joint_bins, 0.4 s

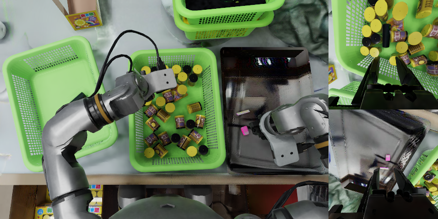R joints -87 -86 83 -1 -46 -83 38, 219 -254 121, 4 -12 -99, -27 95 -12, 34. L joints -83 37 -67 3 -37 75 -36, 334 44 84, 24 -20 -95, -94 -30 -17, 34. Camera 145 9 708, 21 -1 -98, 0 -100 1

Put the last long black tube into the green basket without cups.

128 128 128 129 127 128 126 106 118 103 117 173 131 121 116 102
